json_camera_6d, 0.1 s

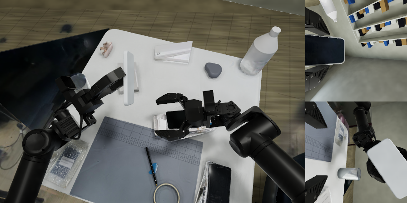R -4 54 683, -97 9 24, 4 -87 49, 108. L -73 -82 563, 81 -56 -17, -15 7 -99, 75. Camera 759, 0 -46 -89
{"right": {"position": [-0.004, 0.054, 0.683], "rotation": [-0.251, -0.483, -0.839, 0.036, -0.871, 0.490], "gripper": 0.108}, "left": {"position": [-0.073, -0.082, 0.563], "rotation": [-0.561, -0.827, 0.028, -0.153, 0.071, -0.986], "gripper": 0.075}}

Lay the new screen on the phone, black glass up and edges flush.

{"right": {"position": [0.065, 0.054, 0.726], "rotation": [-0.534, -0.355, -0.767, -0.066, -0.887, 0.457], "gripper": 0.108}, "left": {"position": [-0.073, -0.082, 0.563], "rotation": [-0.561, -0.827, 0.028, -0.153, 0.071, -0.986], "gripper": 0.034}}
